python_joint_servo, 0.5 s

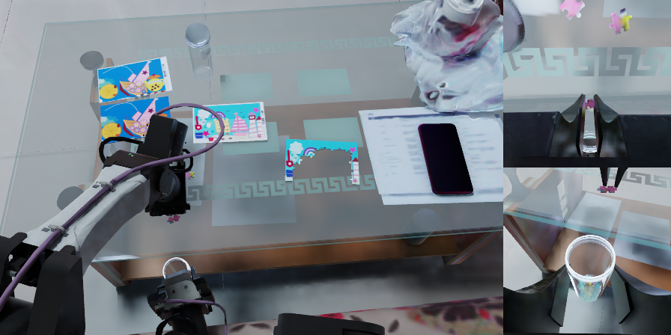R joints 79 144 74 53 62 13, 247 180 -39, 96 26 -13, 27 -96 3, 51. L joints -19 106 72 -36 -6 -17, 365 184 17, 36 0 -93, 0 -100 0, 11. Camera 12 49 794, 49 -3 -87, -7 -100 -1
right.servo_j([1.374, 2.507, 1.298, 0.925, 1.086, 0.229])
right.gripper.move(0.051)
left.servo_j([-0.327, 1.857, 1.261, -0.624, -0.112, -0.304])
left.gripper.move(0.011)

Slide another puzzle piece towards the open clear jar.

right.gripper.move(0.039)
left.servo_j([-0.371, 1.763, 1.125, -0.644, -0.121, -0.356])
left.gripper.move(0.010)
